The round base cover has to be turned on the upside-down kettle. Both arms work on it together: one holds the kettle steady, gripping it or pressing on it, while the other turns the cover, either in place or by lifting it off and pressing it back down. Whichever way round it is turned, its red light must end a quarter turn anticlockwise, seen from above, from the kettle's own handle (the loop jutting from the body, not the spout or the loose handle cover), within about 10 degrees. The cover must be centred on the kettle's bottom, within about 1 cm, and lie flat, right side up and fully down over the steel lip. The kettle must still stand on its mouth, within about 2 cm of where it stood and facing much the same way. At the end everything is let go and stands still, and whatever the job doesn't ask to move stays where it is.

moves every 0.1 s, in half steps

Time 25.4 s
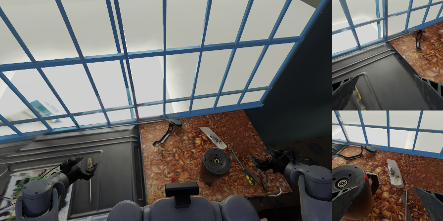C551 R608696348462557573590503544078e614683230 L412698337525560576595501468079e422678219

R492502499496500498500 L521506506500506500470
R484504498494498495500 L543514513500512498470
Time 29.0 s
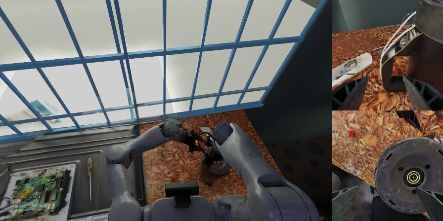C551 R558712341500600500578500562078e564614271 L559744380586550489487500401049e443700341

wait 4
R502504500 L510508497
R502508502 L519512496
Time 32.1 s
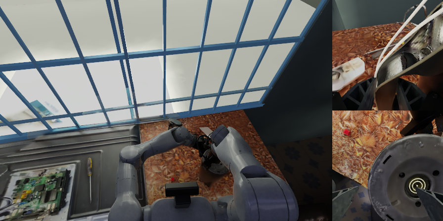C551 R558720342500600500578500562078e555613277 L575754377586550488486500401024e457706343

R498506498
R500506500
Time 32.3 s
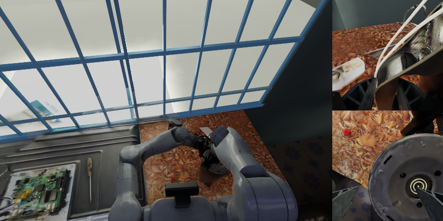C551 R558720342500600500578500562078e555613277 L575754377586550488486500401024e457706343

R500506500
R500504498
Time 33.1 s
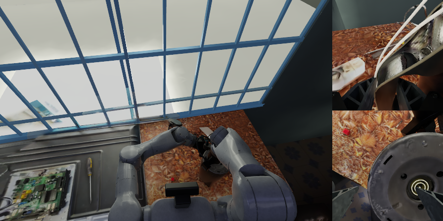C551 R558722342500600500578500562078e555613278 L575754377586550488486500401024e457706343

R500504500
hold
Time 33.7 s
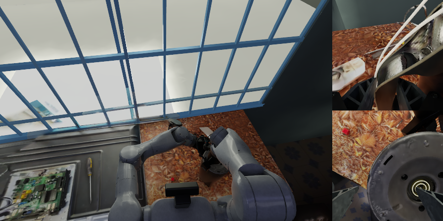C551 R558722342500600500578500562078e555613278 L575754377586550488486500401024e457706343

R500504500
hold
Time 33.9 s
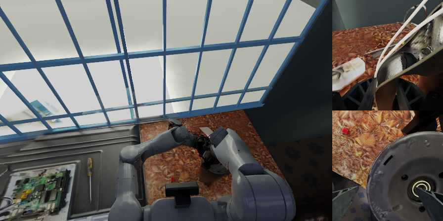C551 R558723342500600500578500562078e555613278 L575754377586550488486500401024e457706343

R500504500
R500504500
R500504500
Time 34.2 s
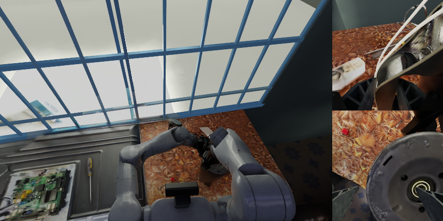C551 R558723342500600500578500562078e555613279 L575754377586550488486500401024e457706343

R500500500
hold
R500498500
hold
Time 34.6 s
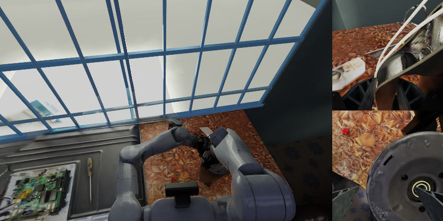C551 R558723342500600500578500562078e555613279 L575754377586550488486500401024e457706343

hold
hold
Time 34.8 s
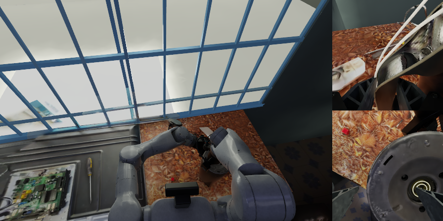C551 R558723342500600500578500562078e555613279 L575754377586550488486500401024e457706343

R500500500500500500460
R500500500500500500460
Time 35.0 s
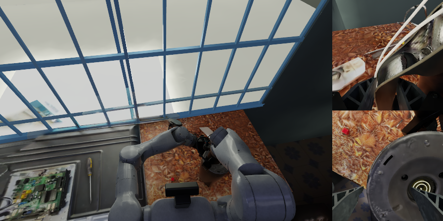C551 R558723342500600500578500562060e555613279 L575754377586550488486500401024e457706343

R500500500500500500460
R500500500500500500460
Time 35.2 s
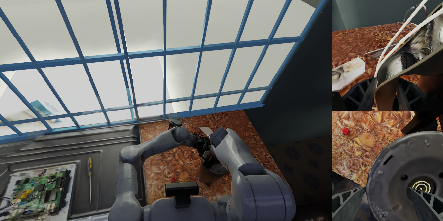C551 R558723342500600500578500562056e555613279 L575754377586550488486500401024e457706343

R500500500500500500460
R500500500500500500460
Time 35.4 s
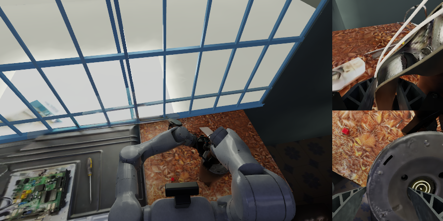C551 R558723342500600500578500562056e555613279 L575754377586550488486500401024e457706343

R502500498500492500490
R504504496500484500490
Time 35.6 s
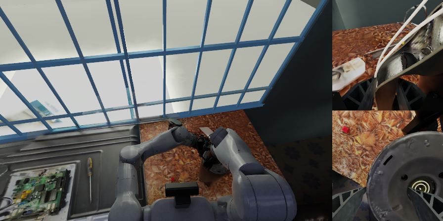C551 R559723342501600500576500565056e556613278 L575754377586550488486500401024e457706343

R507504493502472500490
R509502487500462500490
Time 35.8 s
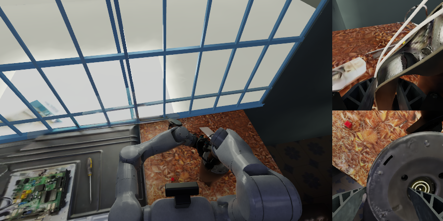C551 R559723341501600500567499574056e559613278 L575754378586550488487500401024e457706343

R511500487500460502490
R511500489500462502490
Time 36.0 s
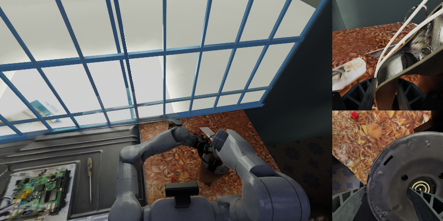C551 R561723340501600500555500583056e562613277 L575754378586550488487500401024e457706343

R513500491500462502490
R513498491500462502490
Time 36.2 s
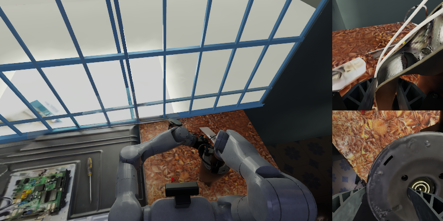C551 R562723339501600500543500590056e566613276 L575754378586550488487500401024e457706343

R515500494502462502490
R515500494502462502490
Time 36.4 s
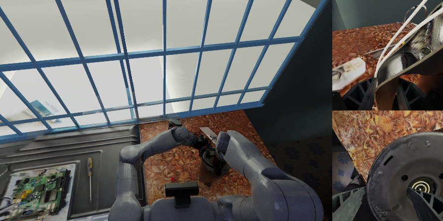C551 R564723338501600500529500596056e568613276 L575754378586550488486500401023e457706343

R515500496500462500490
R514500498500462500490
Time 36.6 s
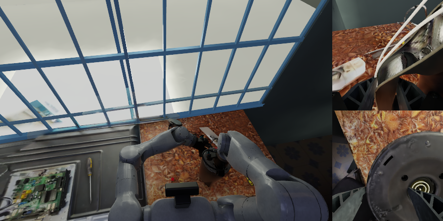C551 R566723338501600500515500599056e571614275 L575754377586550488486500401023e457706343

R514502500500462502490
R516502502502462502490
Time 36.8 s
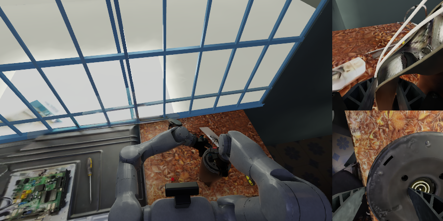C551 R567723338501600500500500600056e573614275 L575754378586550488486500401023e457706343

R516502502502462502490
R516500502500462502490
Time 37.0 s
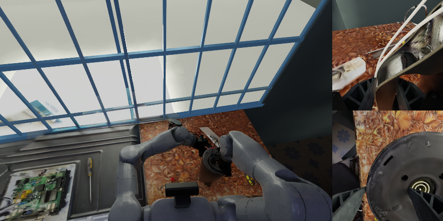C551 R569723338501600500485500599056e576614275 L575754378586550488487500401023e457706343

R516498504500462500490
R513498506500462500490e538510500
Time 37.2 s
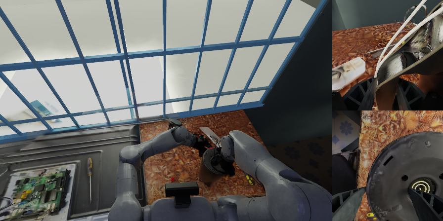C551 R571723338501600500471501596056e579615275 L575754377586550488486500401023e457706343

R513498507500462502490e542510503
R511500509502460504490
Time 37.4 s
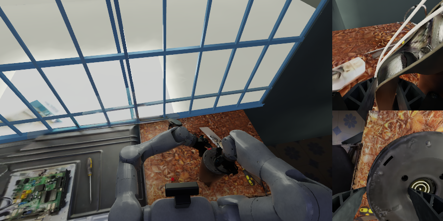C551 R572722338502600500461501592056e582616275 L575754377586550488486500401023e457706343

R511500511502462502490
R511500511502462502490
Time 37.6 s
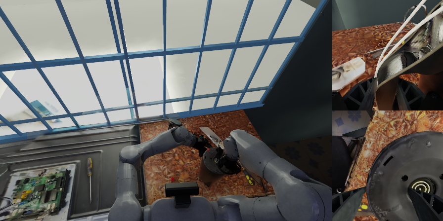C551 R574723339501600500444501583056e586617276 L575754377586550488486500401023e457706343

R511500513500462502490
R509500513500464502490
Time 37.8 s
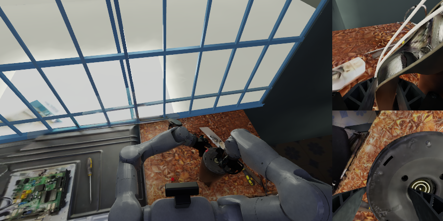C551 R575722340501600500436501576056e588618276 L575754377586550488486500401023e457706343

R503500508500478502490
R503500508500480502490
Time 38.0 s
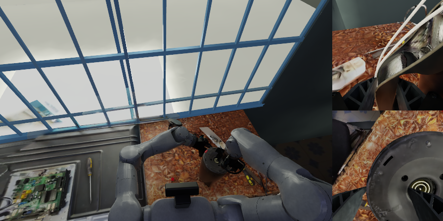C551 R576722341501600500427501569056e591619277 L575754377586550488486500401023e457706343

R505500511502474502490
R503500510502476502490
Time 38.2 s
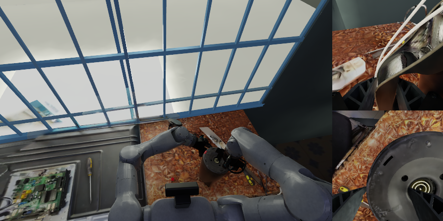C551 R577723342501600500421501561056e593619277 L575754378586550488486500401023e457706343

R501500510500478502490
R501502510500478502490
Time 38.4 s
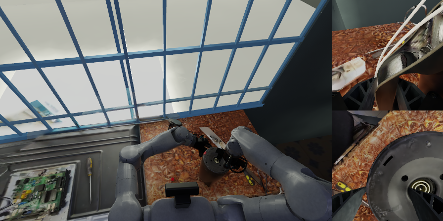C551 R577722343501600500416501555056e595620278 L575754378586550488486500401023e457706343

R501504510500480502490
R501502508502482502490
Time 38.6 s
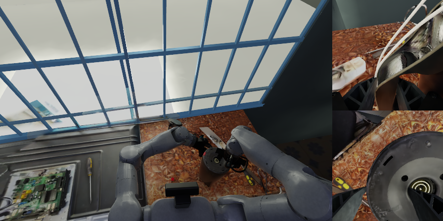C551 R578723344501600500412501548056e596621279 L575754378586550488487500401023e457706343

R499500508502484502490
R499498508500486502490
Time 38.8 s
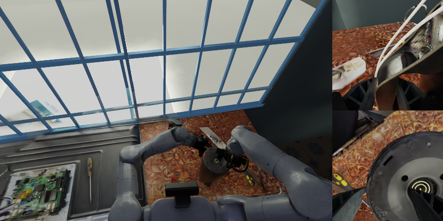C551 R578723344501600500410501543056e598622279 L575754378586550488487500401023e457706343

R499498508500484502490
R499498510502484500490
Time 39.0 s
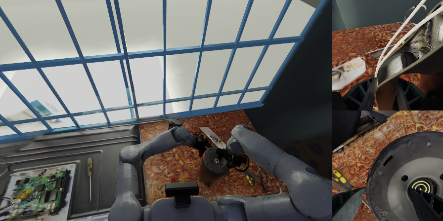C551 R578722345501600500407501538056e599623280 L575754378586550488487500401023e457706343

R499500508502486500490
R499500510500484502490e531520507
